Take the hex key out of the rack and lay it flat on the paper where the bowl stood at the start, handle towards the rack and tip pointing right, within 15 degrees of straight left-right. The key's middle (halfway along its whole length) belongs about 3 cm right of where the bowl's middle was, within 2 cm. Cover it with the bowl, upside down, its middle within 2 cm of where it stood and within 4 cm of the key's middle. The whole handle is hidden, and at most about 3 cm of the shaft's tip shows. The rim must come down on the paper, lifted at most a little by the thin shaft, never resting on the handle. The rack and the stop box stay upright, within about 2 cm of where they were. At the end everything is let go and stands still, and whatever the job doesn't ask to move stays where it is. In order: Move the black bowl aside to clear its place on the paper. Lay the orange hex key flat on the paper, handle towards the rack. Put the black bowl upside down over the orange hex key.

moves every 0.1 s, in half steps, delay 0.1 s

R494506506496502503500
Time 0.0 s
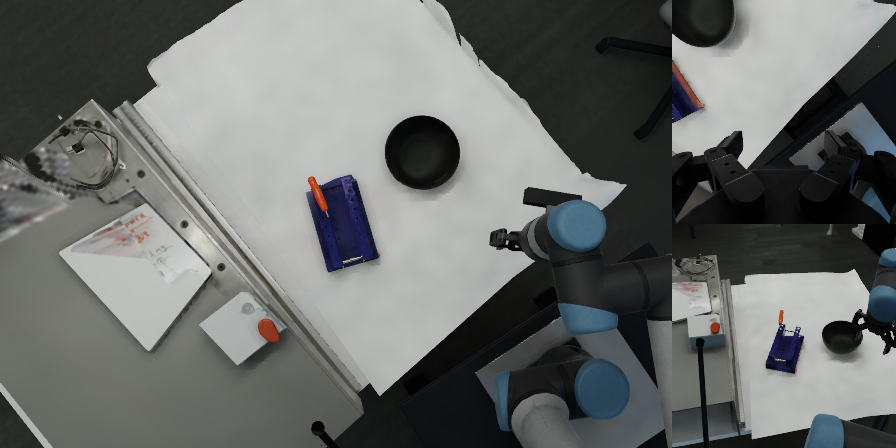C583 R585817279500600496599500483085

R477526526487510511500
R453554552474522522500
R434580578462534532500
R424598597454542538500
R421610610446550543500
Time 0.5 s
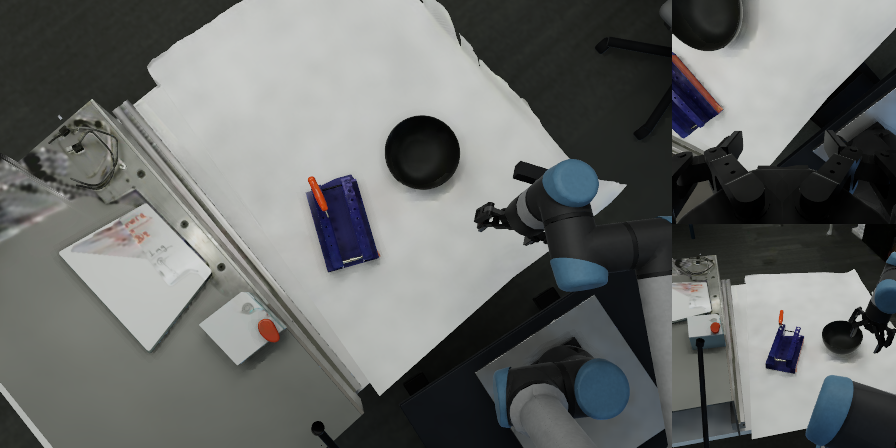C583 R576828289483597480594509468085

R424618618441556545500
R434618619440560542500
R448614615445558538500
R465602601450552532500
R476582580461540524500
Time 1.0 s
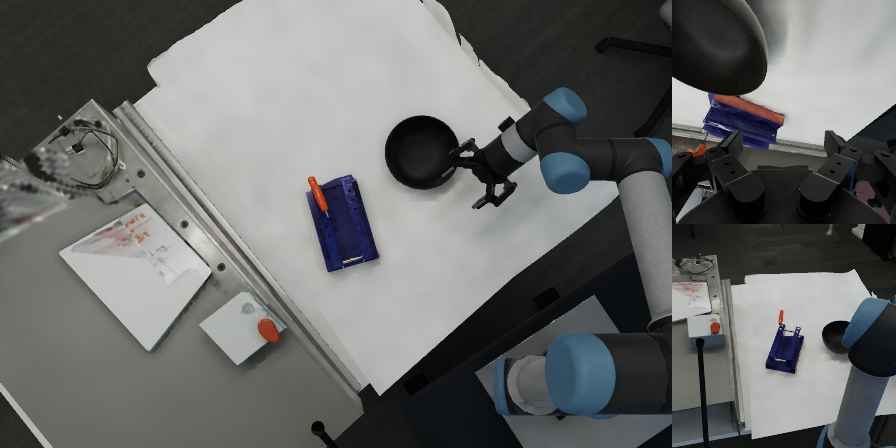C583 R561855315440569459566512426085

R487552552476526514500
R495522525490512506500
R501504507
R502500501
hold
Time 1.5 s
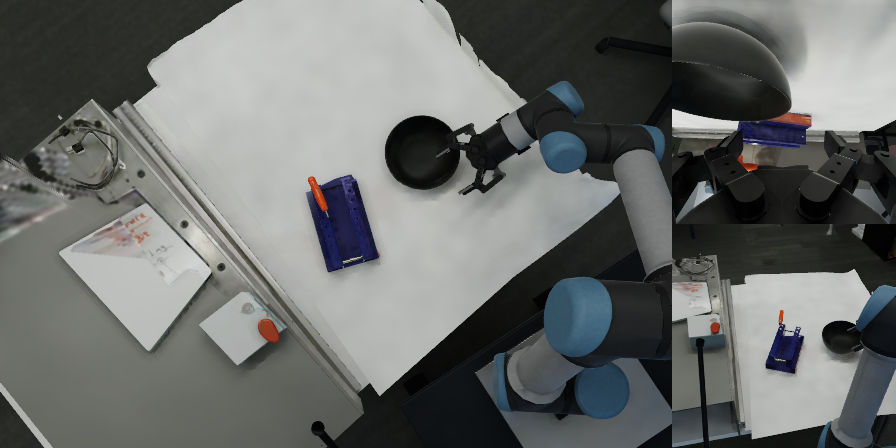C583 R558863323429557460553506415085

hold
R498510499503500499460
R496518495504500497460
R494526490506500497460
R493530484506500497469
R491532484506500497484
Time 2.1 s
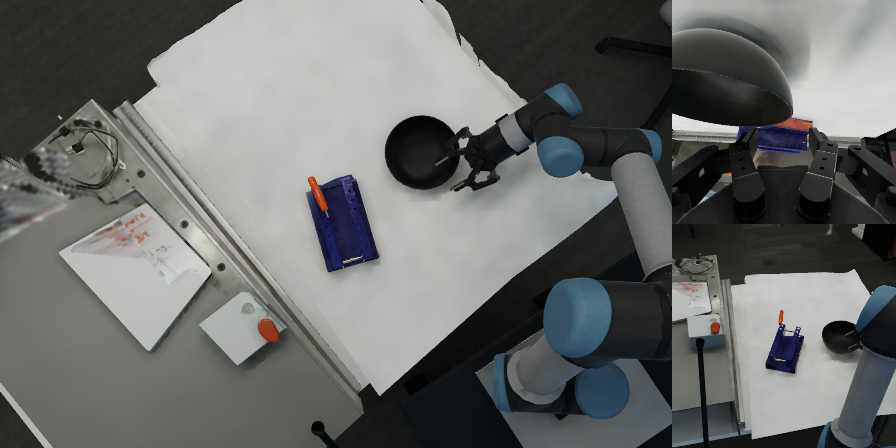C583 R558866323429560462552508415049

R490532485505498496494
R493520487
R493520487
R493522487
R493520487
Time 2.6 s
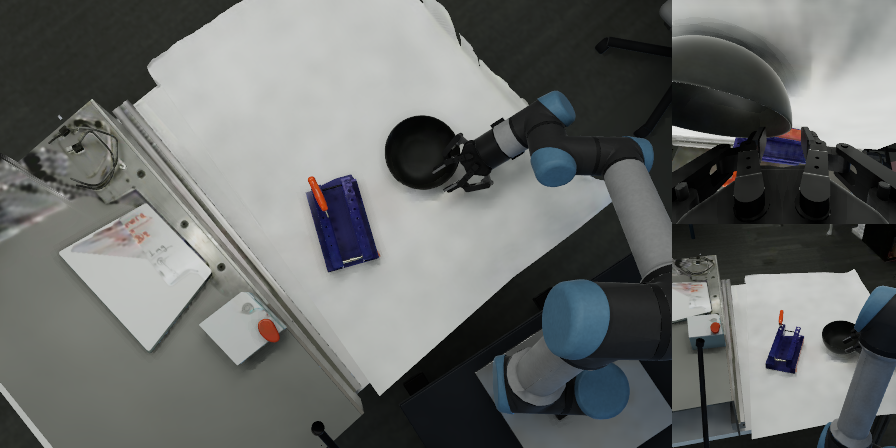C583 R556871322431563464553511416038

R495518488
R495518488
R495516488497500501462
R495510488497500501462
R497506489497500501463
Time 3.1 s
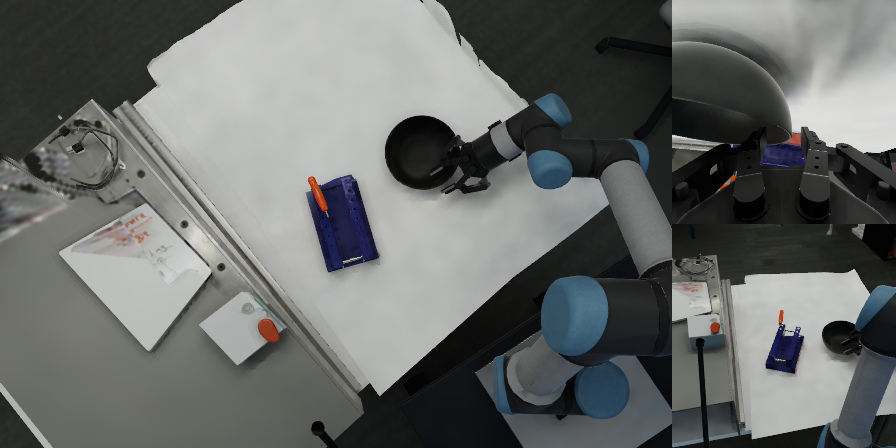C583 R556874322431563464553511416030

R497508489497500501478
R499508490497500501493
R499504493497500501495
R500502496498500499495
R500502496498500499495
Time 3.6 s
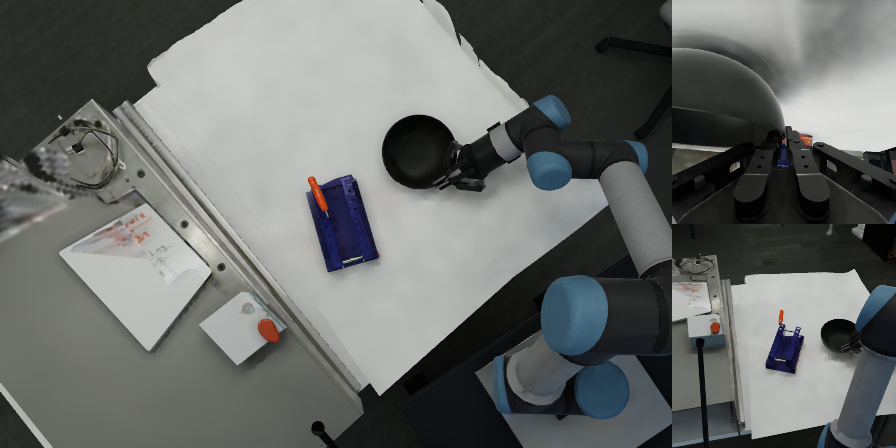C583 R555874321430562463553510416005

hold
hold
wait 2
R502492501
R503482504
R500462516
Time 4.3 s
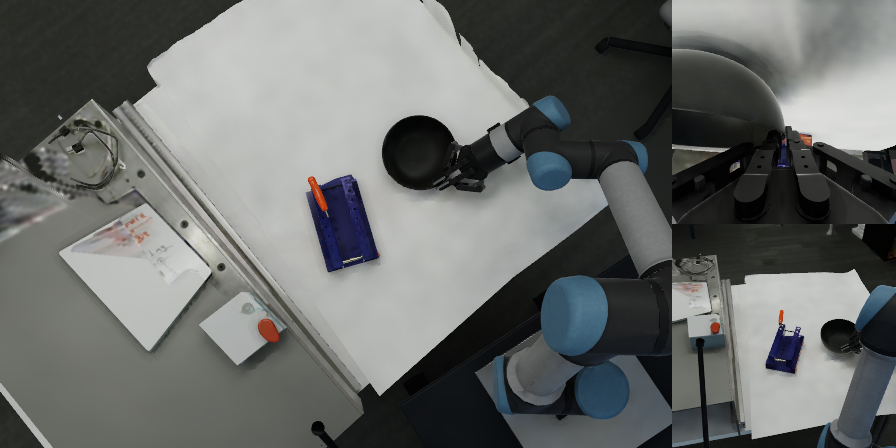C583 R555874320431562463553509416005

R500448530
R501458528
R502476517
R500488509
R500488509
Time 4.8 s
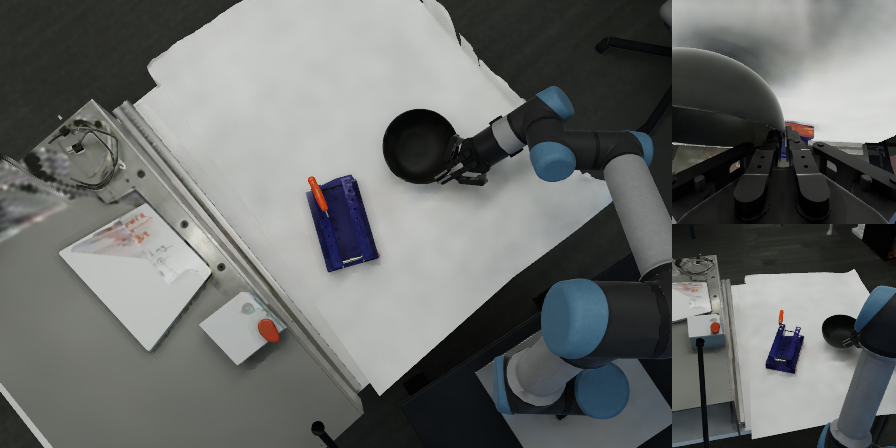C583 R555868323431561462553508416005

R501490510
R501490510
R501492507
R500494504
R501496503
R499498502
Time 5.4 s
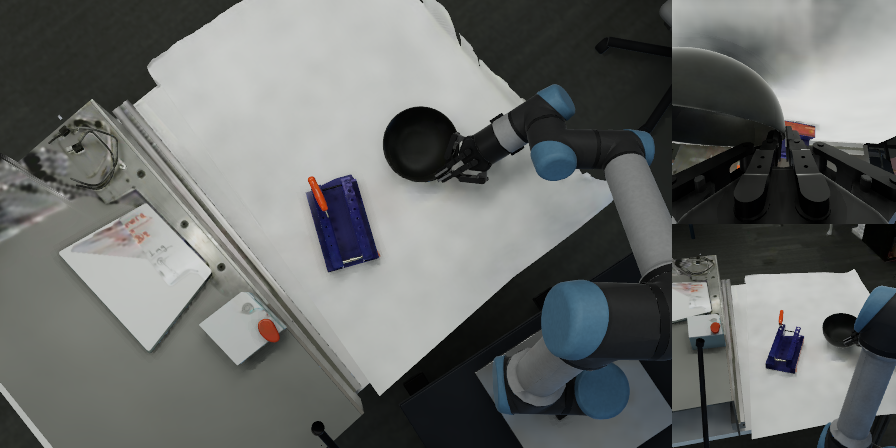C583 R556867324431562463553509416005

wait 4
R498500512
R490498543
R480498582
R467502614499500497495
R458506630
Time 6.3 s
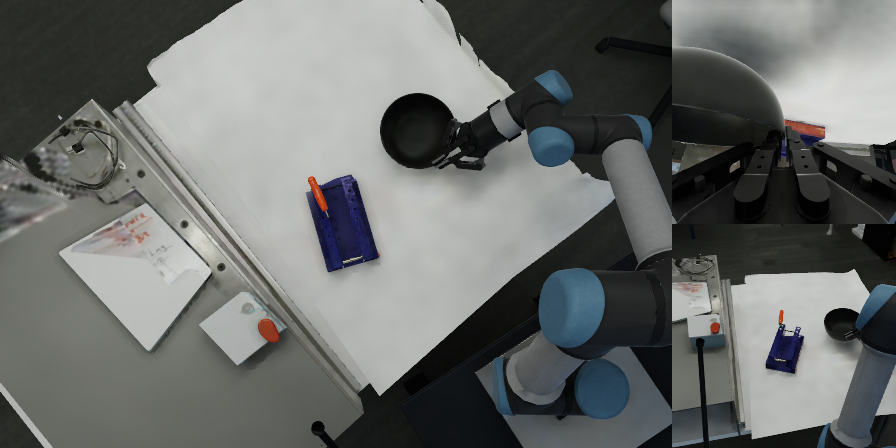C583 R553866334431562464553510416005

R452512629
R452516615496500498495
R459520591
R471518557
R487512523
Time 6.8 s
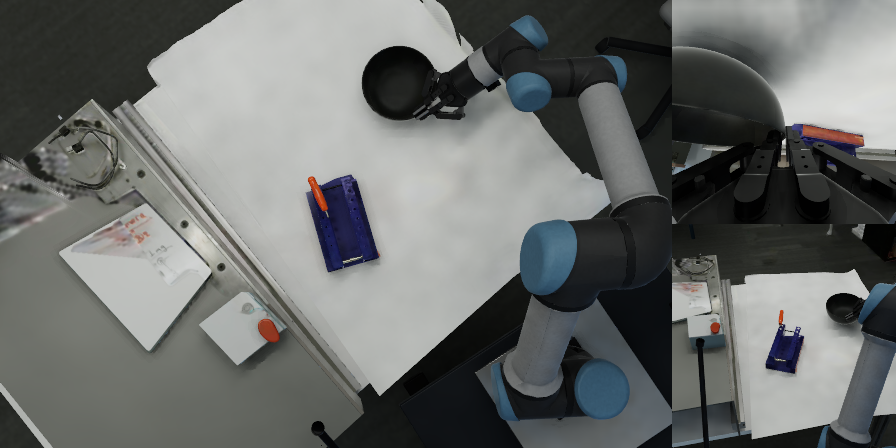C583 R544867360432563463553508416003

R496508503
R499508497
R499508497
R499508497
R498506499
